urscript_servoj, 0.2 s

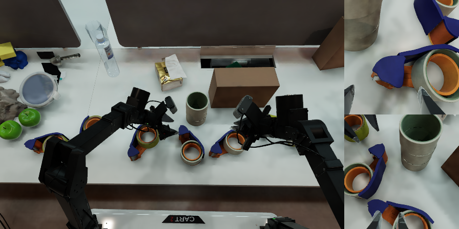R joints 6 75 67 -51 -32 -39, 309 -180 208, 39 58 -72, 82 -58 -2, 16. L joints -22 108 76 -29 42 32, 362 27 93, 6 -76 -65, -91 -30 27, 58. Camera -2 5 852, 48 3 -88, 2 -100 -3
servoj([0.0974, 1.3118, 1.1773, -0.8882, -0.5523, -0.6859]) # right
rq_move(209) # right
servoj([-0.3883, 1.8841, 1.3290, -0.4979, 0.7277, 0.5609]) # left
rq_move(83) # left

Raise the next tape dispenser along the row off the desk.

rq_move(212) # right
servoj([-0.4179, 1.9275, 1.3047, -0.3961, 0.7182, 0.5383]) # left
rq_move(81) # left
